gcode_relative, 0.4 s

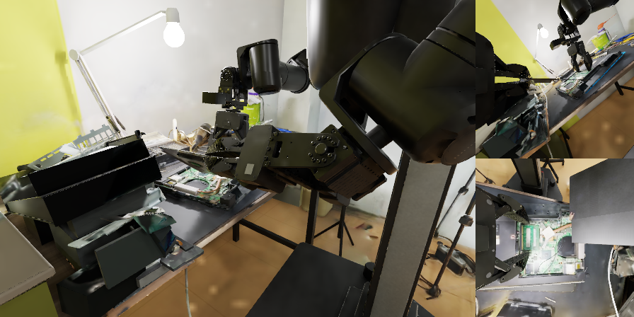R 279 126 40, -1 21 -98, 99 10 1, 76. L 130 376 187, 94 -23 -26, -6 61 -79, 2. Camera -164 714 361, 53 -76 -37, -82 -57 0

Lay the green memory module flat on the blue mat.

T1 G91 G1 X0.4 Y-0.8 Z-0.3 A0.0 B0.0 C0.0 S75.4
T2 G91 G1 X0.3 Y0.1 Z0.3 A0.0 B0.0 C0.0 S0.0
